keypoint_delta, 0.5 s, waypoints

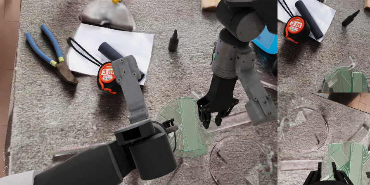R 166 739 251, -7 89 -44, -95 -20 -26, 22. L 42 737 235, 13 91 40, 93 -25 27, 18. Camera 816, 0 92 40, 100 0 0

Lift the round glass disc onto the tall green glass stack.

R510496502487499497496498500 L524499504504498499512497503
